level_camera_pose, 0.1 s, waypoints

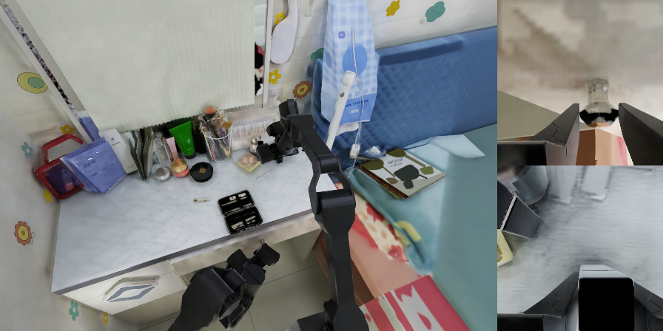R 113 710 603, -13 93 34, 93 0 37, 17. L 50 847 314, 33 36 87, 48 -86 17, 22. Camera 747, 0 79 62, 100 0 0
R528677401487593534593500537017 L512712328533536587548414517022

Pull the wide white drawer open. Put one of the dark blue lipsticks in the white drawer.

R529672399486593535593500537000 L515712322537537585548414517004
